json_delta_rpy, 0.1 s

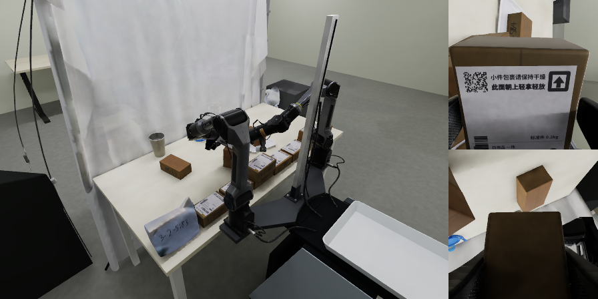R 242 64 210, 71 47 -53, -20 85 49, 54. L 312 90 235, 20 -86 -48, -4 -49 87, 98. Camera -414 759 815, 60 -57 -56, -69 -73 0

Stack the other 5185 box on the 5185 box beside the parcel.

{"right": {"position": {"x": -0.1, "y": -0.1, "z": 1.6}, "rotation": {"roll": 0.1, "pitch": -0.2, "yaw": 0.2}, "grip": 0.42}, "left": {"position": {"x": 0.5, "y": -0.3, "z": -0.7}, "rotation": {"roll": 0.2, "pitch": 0.1, "yaw": -0.1}, "grip": 0.69}}
